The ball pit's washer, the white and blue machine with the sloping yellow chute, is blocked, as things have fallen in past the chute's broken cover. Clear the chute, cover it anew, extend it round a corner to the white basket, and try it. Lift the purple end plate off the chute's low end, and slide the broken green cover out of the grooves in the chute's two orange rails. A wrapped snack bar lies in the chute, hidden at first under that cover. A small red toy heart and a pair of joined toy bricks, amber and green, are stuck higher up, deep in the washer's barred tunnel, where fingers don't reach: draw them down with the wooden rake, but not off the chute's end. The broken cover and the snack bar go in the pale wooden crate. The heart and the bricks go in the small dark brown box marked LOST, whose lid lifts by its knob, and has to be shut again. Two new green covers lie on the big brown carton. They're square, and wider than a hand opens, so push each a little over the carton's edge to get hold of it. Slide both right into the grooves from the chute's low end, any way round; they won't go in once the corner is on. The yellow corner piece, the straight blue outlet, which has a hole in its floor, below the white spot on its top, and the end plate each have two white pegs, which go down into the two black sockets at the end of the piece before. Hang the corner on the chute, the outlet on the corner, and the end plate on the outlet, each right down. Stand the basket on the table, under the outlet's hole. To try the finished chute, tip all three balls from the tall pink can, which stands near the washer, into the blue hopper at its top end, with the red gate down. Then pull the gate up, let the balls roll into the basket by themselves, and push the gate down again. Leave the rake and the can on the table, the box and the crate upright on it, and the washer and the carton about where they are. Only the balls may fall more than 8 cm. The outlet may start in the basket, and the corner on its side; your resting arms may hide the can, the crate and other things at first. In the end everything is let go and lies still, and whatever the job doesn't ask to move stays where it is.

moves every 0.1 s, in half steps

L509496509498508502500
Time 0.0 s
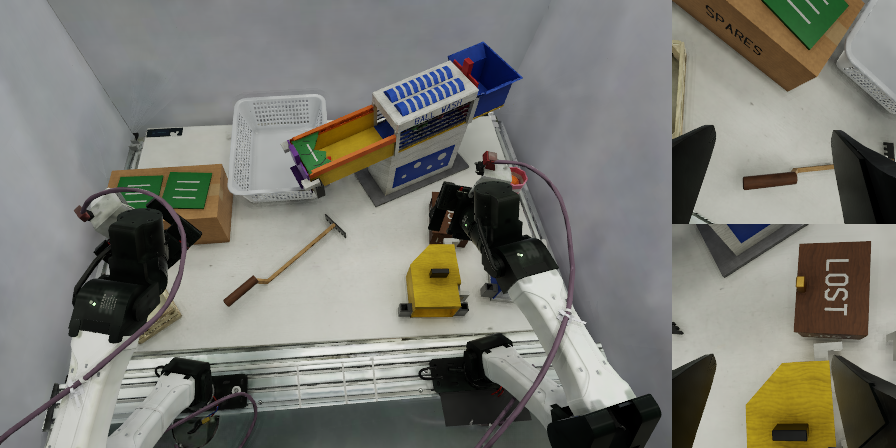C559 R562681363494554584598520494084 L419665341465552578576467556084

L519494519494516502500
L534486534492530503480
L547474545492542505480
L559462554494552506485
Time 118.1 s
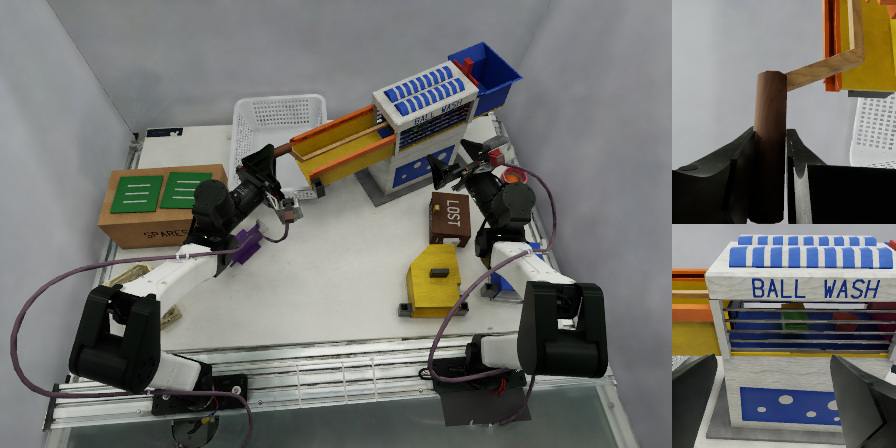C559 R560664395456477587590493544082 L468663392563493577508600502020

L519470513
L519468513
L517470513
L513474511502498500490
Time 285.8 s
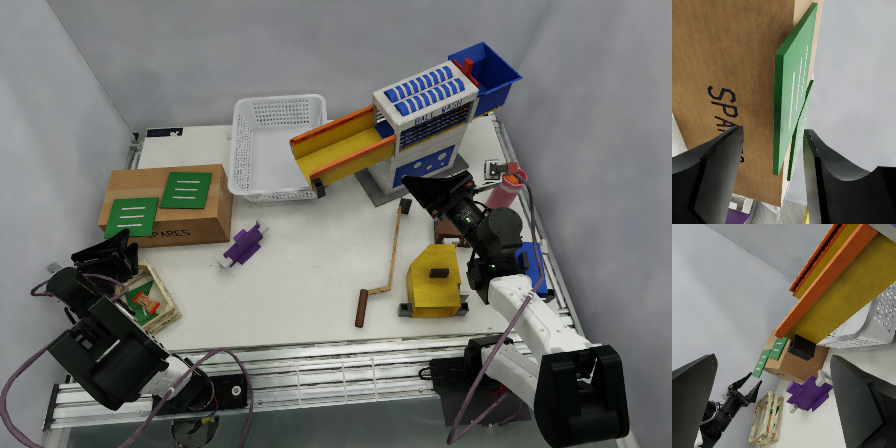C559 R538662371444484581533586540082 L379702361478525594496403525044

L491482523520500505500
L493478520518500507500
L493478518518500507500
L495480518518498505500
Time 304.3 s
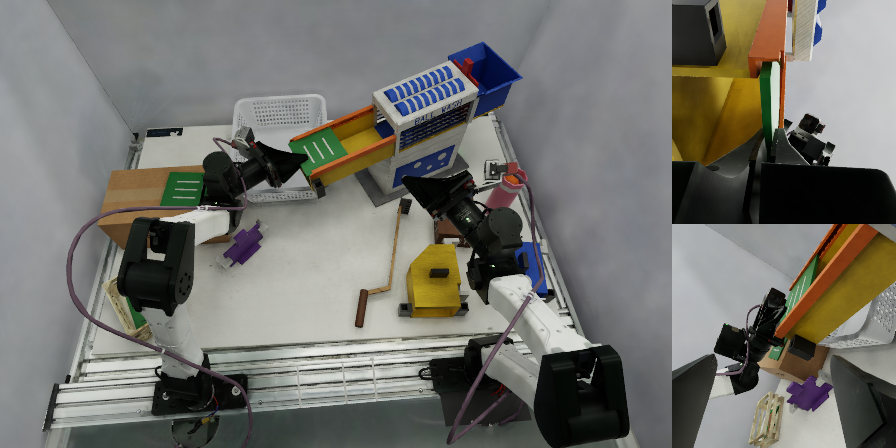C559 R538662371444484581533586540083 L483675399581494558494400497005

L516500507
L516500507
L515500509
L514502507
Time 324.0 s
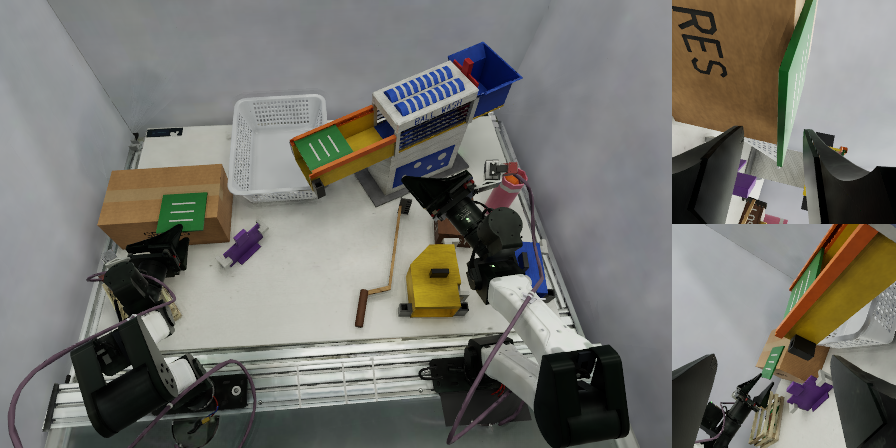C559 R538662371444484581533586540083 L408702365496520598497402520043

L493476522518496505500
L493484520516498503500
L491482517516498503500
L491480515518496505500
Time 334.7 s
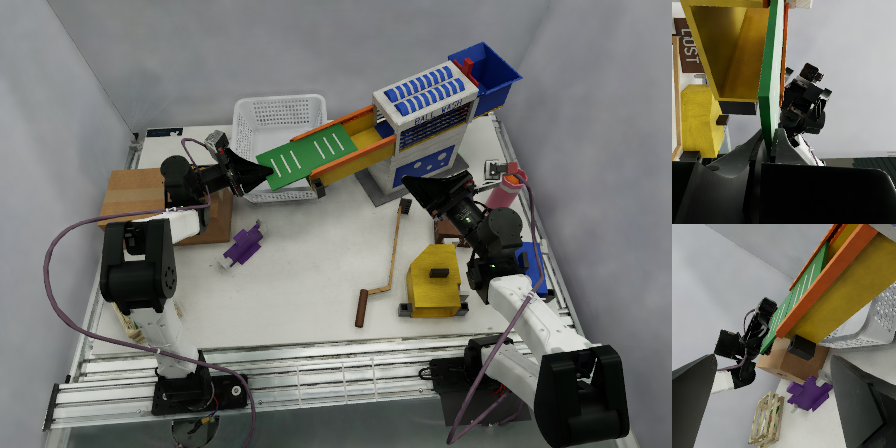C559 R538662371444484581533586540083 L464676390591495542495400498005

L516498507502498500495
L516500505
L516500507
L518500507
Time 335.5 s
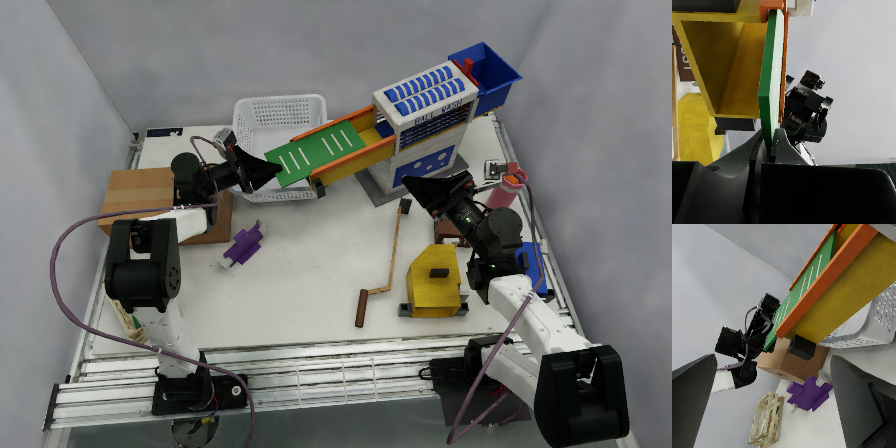C559 R538662371444484581533586540083 L469676392590494543495400498005

L516498507
L516500507
L514500507
L516498507
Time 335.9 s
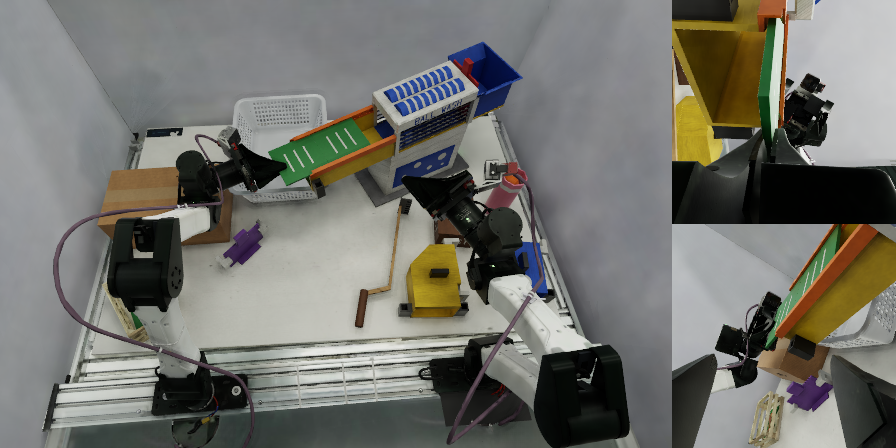C559 R538662371444484581533586540083 L472676393590495544495400498005

L515498509
L515498509
L516498507
L516500507
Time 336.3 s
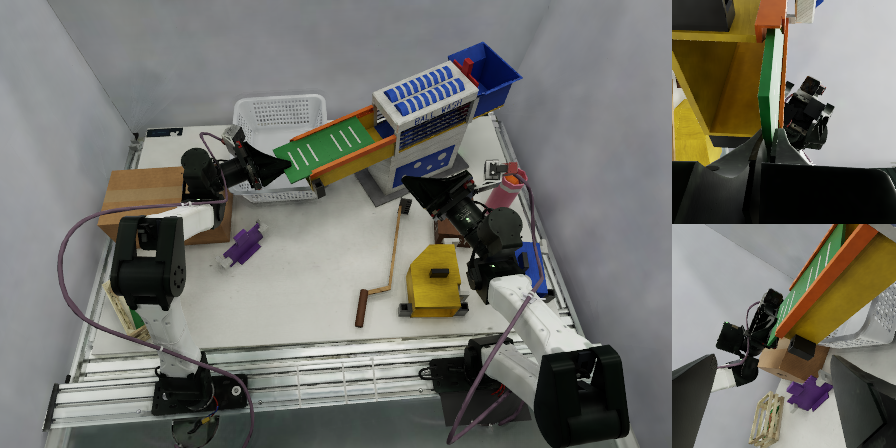C559 R538662371444484581533586540083 L474675394590495543495400498005

L514500507
L515500509
L515500509
L516500507
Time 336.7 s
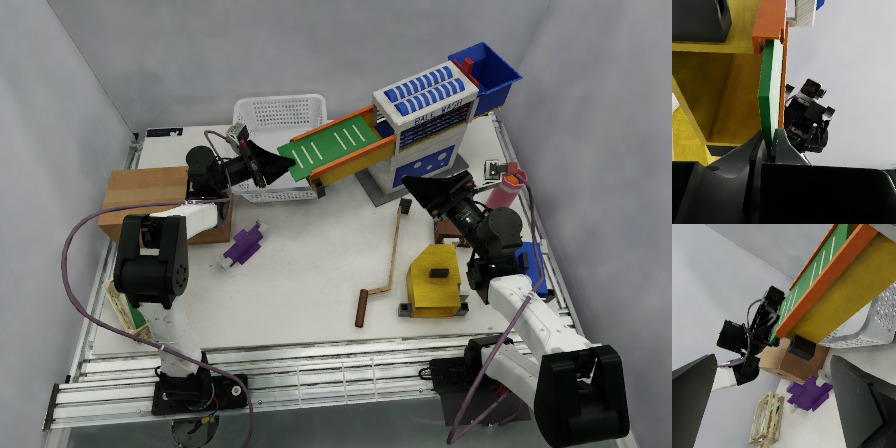C559 R538662371444484581533586540083 L476675396590495543495400497005

L516500507
L516500507
L514500507
L515500509
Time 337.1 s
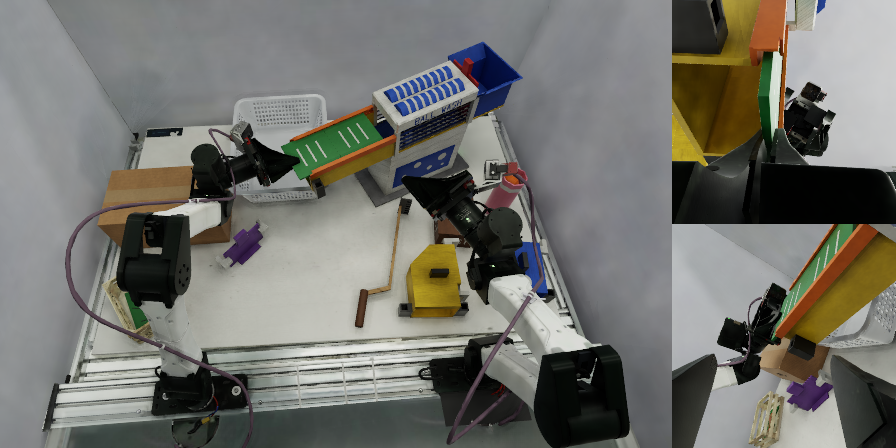C559 R538662371444484581533586540083 L479675397590495544495400498005

L515500509
L515500509
L516500507
L516500507
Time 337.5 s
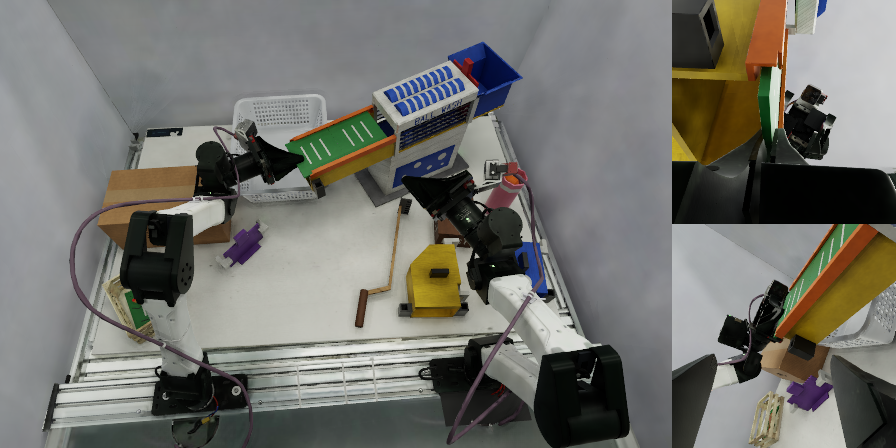C559 R538662371444484581533586540083 L481675398590495543495400498005

L514500507
L515500509
L515500509
L514502507
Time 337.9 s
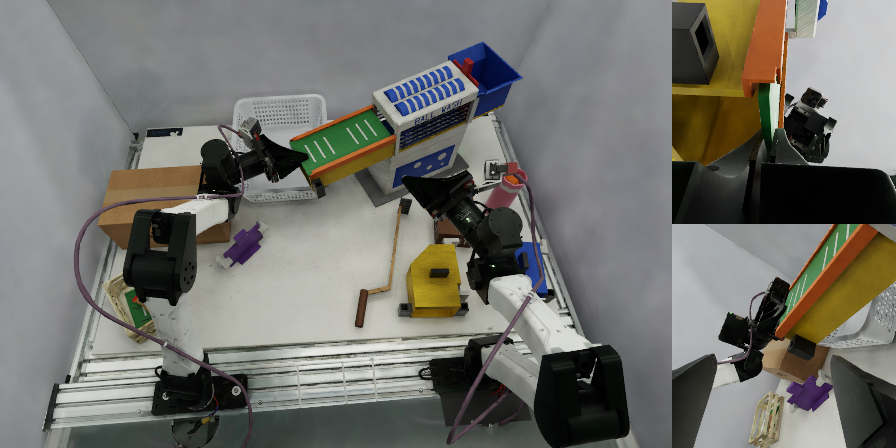C559 R538662371444484581533586540083 L484675399590495543495400498005

L514502507
L514502507
L512502507
L510502507
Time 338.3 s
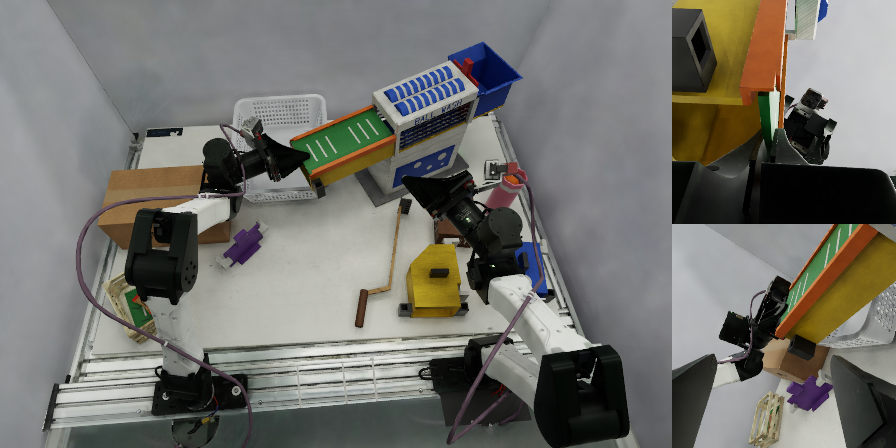C559 R538662371444484581533586540083 L484675399590495543495400498005

L500500500
hold
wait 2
R519496511496496504500 L502500500500500500533
R539494522492490507500 L502500500500500500533
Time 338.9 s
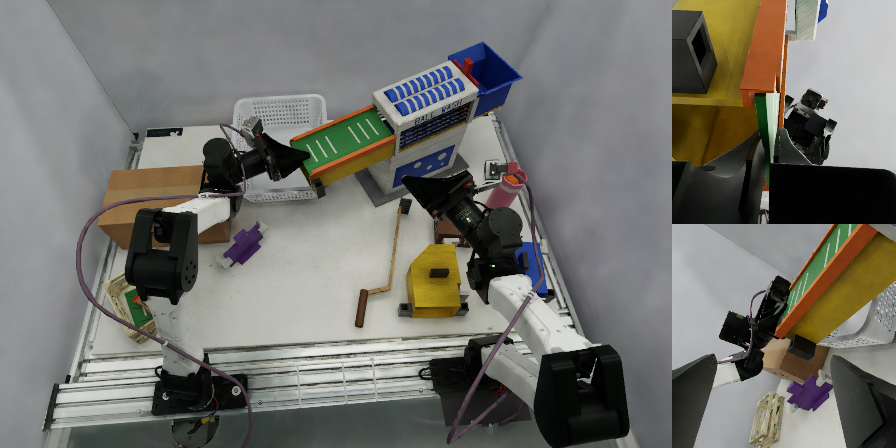C559 R539663372444485581532586539083 L484675400590495544495400498021

R564494528485482513500 L486502495500500500529
R578484527483476517500 L471502486
R571476513485470517500 L461504482
R566476498485466515500 L448506469
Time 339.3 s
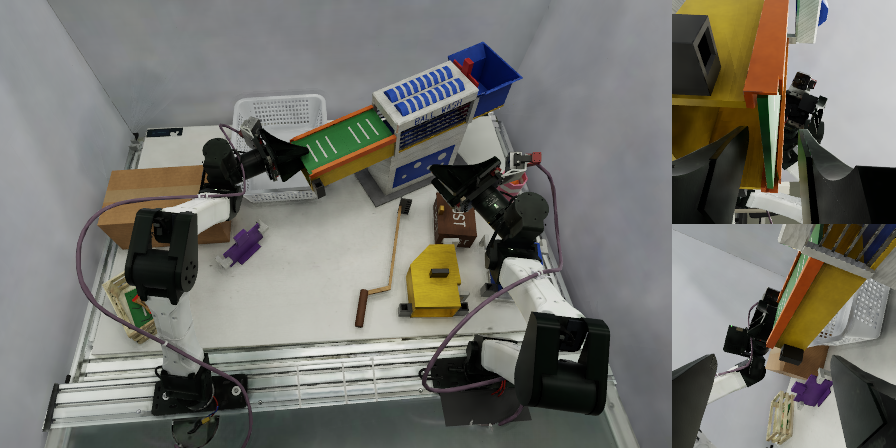C559 R553664379443489581524593529083 L483675400589495545495400498036

R565482488485464513500 L432508460
R545486483487470509500 L443500458
R533490482490474507500 L452484437514508503500
R521490479492478505500 L459476415522512507500
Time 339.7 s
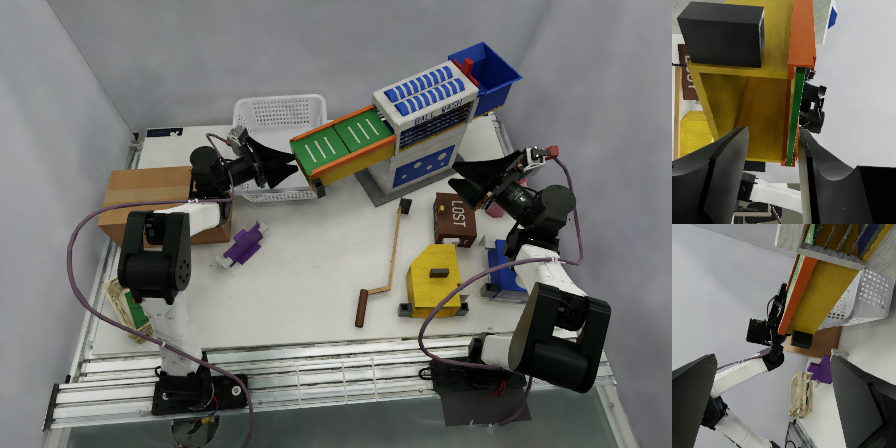C559 R562664378435492575515596524083 L476680398588497547496400501037

R517490485496484502500 L487476393531516514500
R514490493498490502500 L511474388543518519500
R504490494500492500500 L524476403543516519500
R502490498 L542486406543518519500
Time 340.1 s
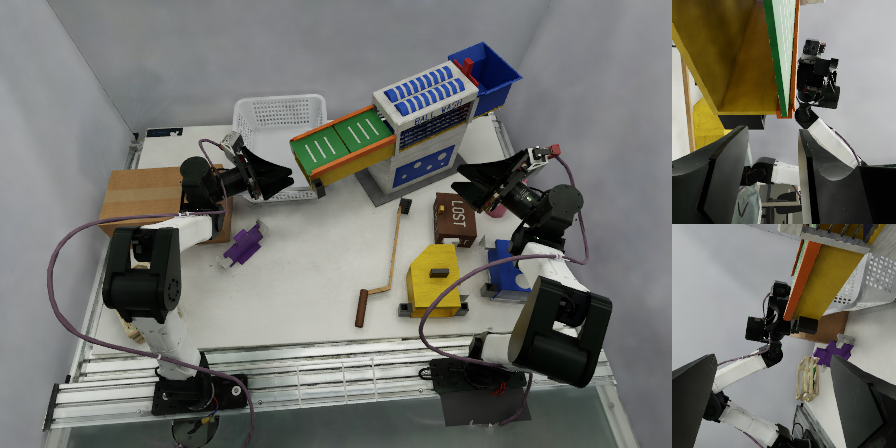C559 R563664376431492572513597522083 L475677387590497544503401486037

R504490500 L556500405543520521500
R506490502 L549506417535518518500
R508492504 L549508417535516518500
R508492504 L549508419537514518500
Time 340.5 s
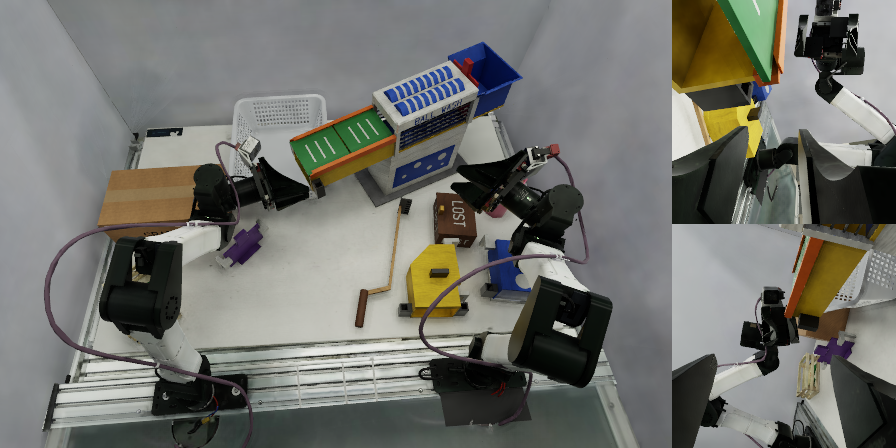C559 R563664376430492571512597522083 L485677376594498535509405469037

R508492504 L538510430533512516500
R508490504 L544512431535512516500
R508490504 L550514431537514516500
R508490504 L542516439531512516500
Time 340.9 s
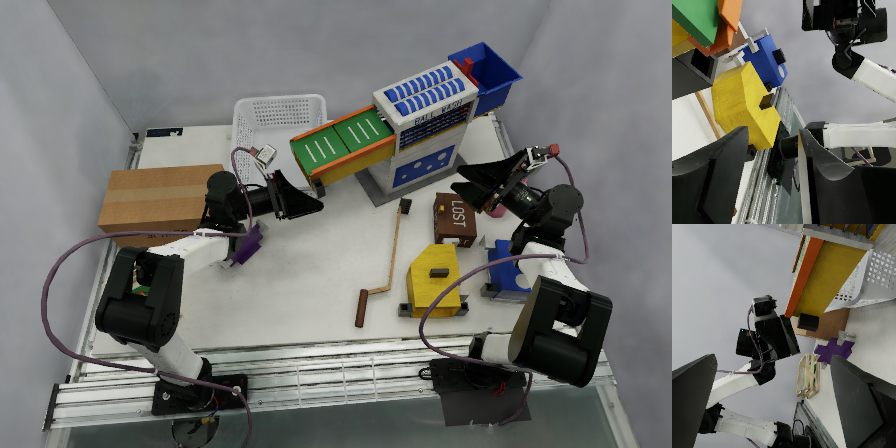C559 R563664376430492571512597523083 L492678369596499529513412455037

R508490504 L548516439533514516500
R508492504 L554514441535516516500
R508492504 L545516449529514514500
R506498502 L553516451531514512500
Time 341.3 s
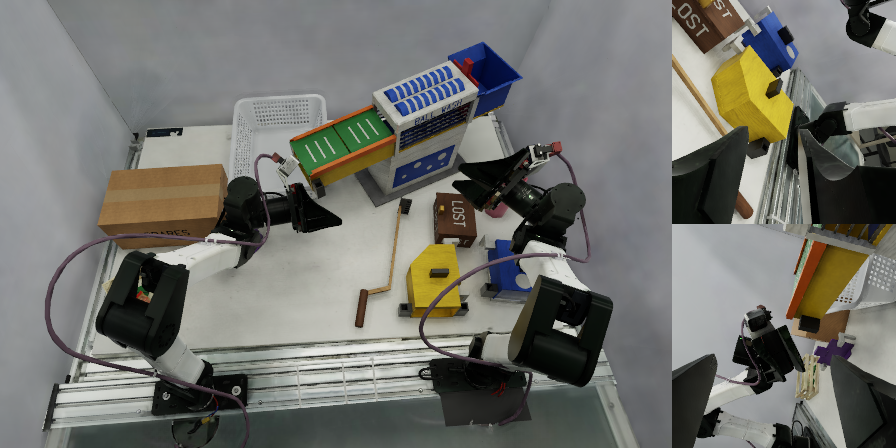C559 R563662376430492571513596524083 L503681360598503521515422440037

L559512454535516512500
L553508461533514510500
L560506466535516510500
L568504472537516510500
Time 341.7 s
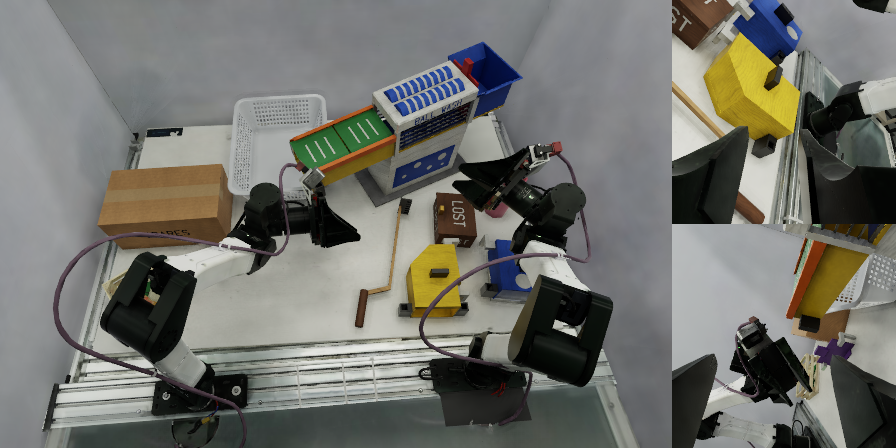C559 R564663376430492571513596523083 L513683354599506513514433427037

L563506480536514508500
L567518480535512510500
L571526478535512512500
L559522484531510510500
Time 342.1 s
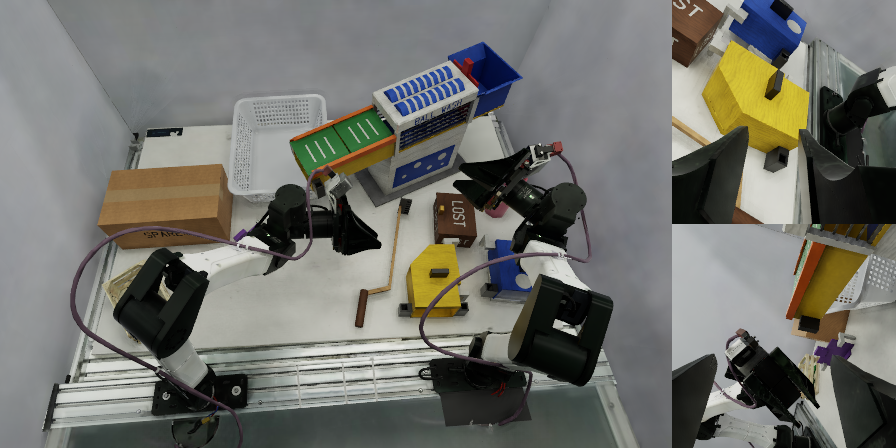C559 R564663376430492571513596523083 L522684351599508509512445417037

L565520484538512508500
L567522482542512509500
L553518487534508506500
L559522484536508508500
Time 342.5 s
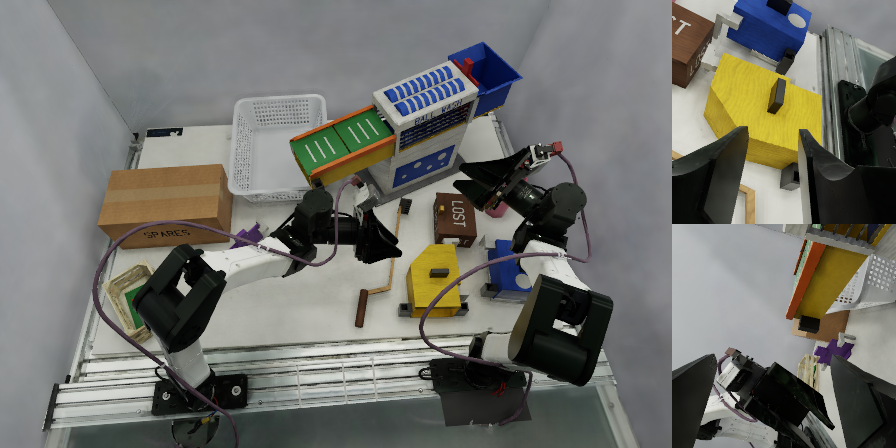C559 R564662376430492571513596523083 L535688347599512504508462408037

L563522480540510509500
L553516487534508506500
L559524486536508506500
L557530482536508506500
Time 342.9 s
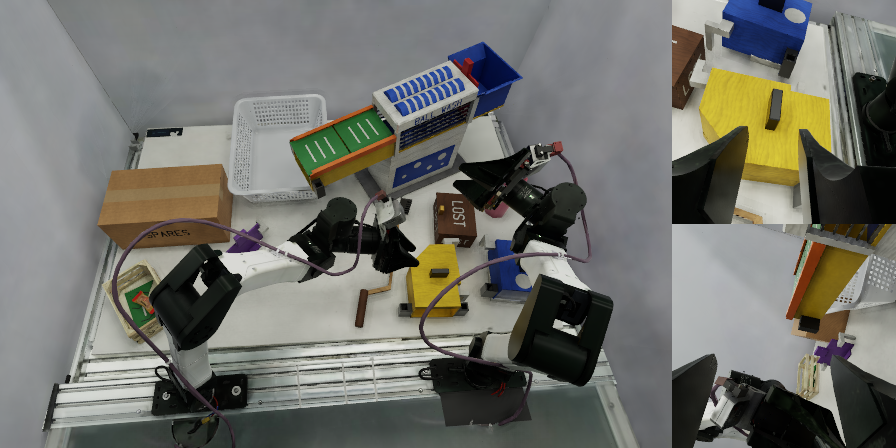C559 R564662376430492571513596523083 L544691344599515502505479402037

L557526486534508504500
L551528487530508504500
L541524489524506502500
L532518494518506501500
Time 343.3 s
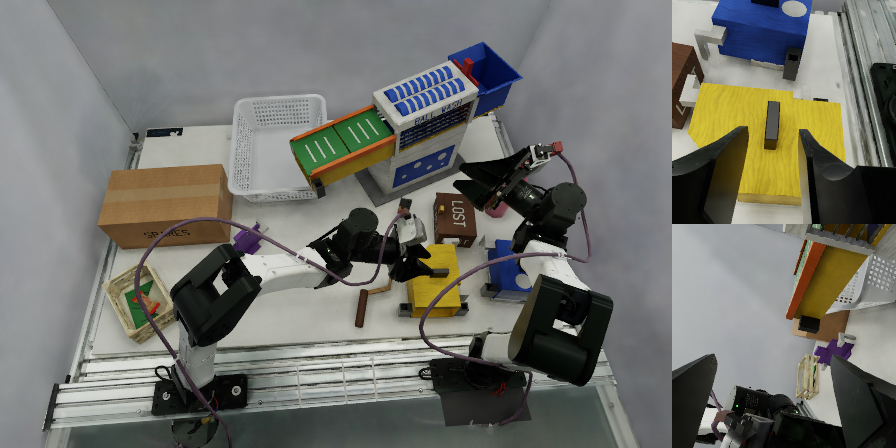C559 R564662376430492571513596523083 L552697341598518501502492400037

L528514496514504499500
L524508498512504497500
L518502495510504497500
L514500495508504497500
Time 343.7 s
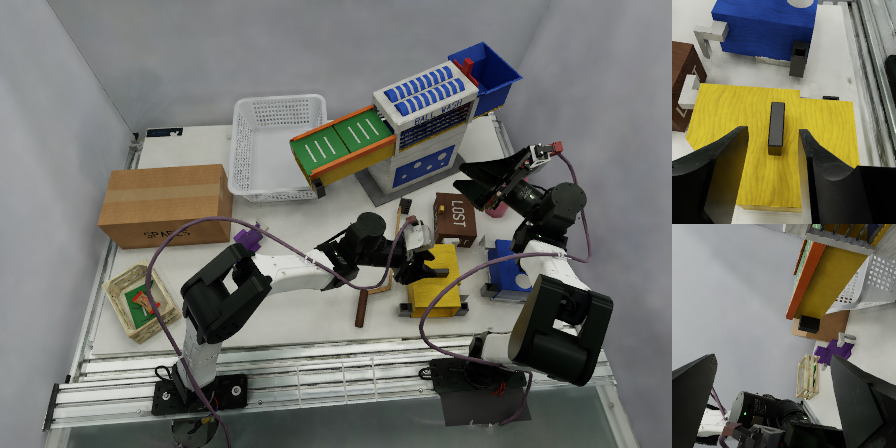C559 R564662376430492571513596523083 L555700342598520502503497400037

L516496493506506494500
L518496495504506494500
L518500495504504494500
L514498495504504494500
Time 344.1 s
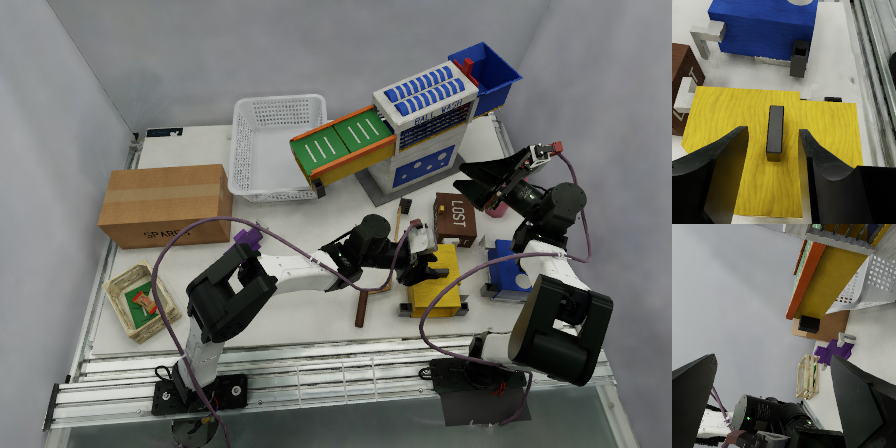C559 R564662376430492571513596523083 L557702341598521502503499400037

L510492495503504492500
L508486495503506492500
L506482496503504492500
L506484496503504492500
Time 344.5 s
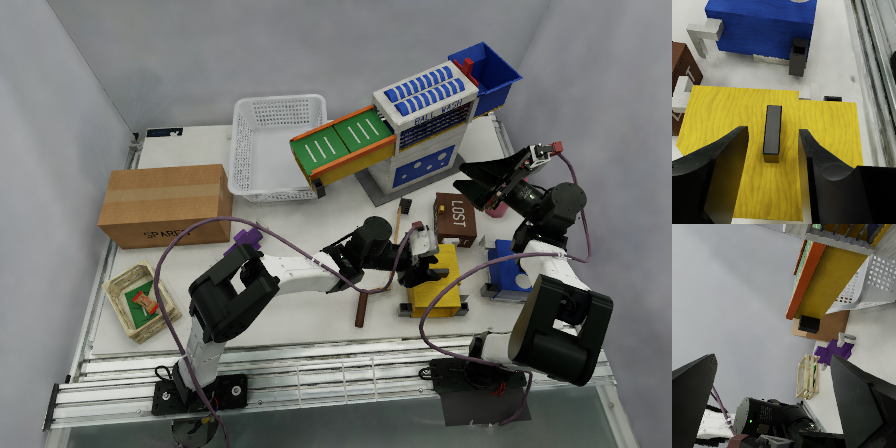C559 R564662376430492571513596523083 L557703341598521502503499400037

L506484496503504492500
L506484496503506492500
L506484496503506492500
L506484494503506492500
L506484496503506492500
L504484496503506492500
L504484496503506492500
L504484494503506492500
L506484494503506492500
L506484494503504492500
L504484496503504492500
L504484496503504492500
L504484494503506492500
L504484494503506492500
L504484494503506492500
L504484494503506492500
L504484494503506492500
